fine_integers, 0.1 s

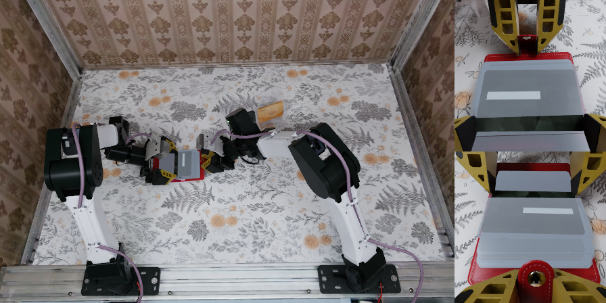R 342 95 20, -5 83 -56, 100 5 0, 20. L 337 195 26, 3 -86 -51, -100 -4 1, 84. Camera -162 -1 947, 50 3 -86, 0 -100 -3
34239,9488,2025,-15802,-16665,-8362,2037,33650,19529,2586,16321,-15635,9137,8403

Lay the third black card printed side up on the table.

34500,9364,2091,-15846,-16699,-8433,1016,33425,22466,2518,16688,-15613,9057,7486
